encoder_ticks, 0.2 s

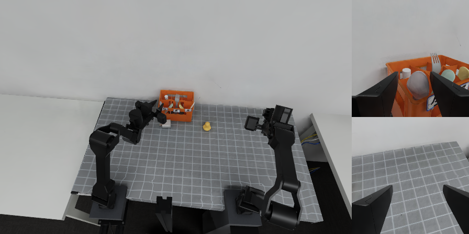R joints -16 67 52 -30 0 -2, 325 -399 220, 67 -20 -71, -26 -96 2, 66. L joints -18 117 46 71 13 -2, 477 108 154, 86 -51 0, -51 -86 4, 41. Camera -162 3 959, 57 1 -82, 4 -100 2
1862,2811,2642,1702,2047,2027,66,1845,3381,2575,2856,2194,2023,41

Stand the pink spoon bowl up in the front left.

1862,2811,2642,1702,2047,2027,66,1858,3199,2467,2717,2154,2022,66
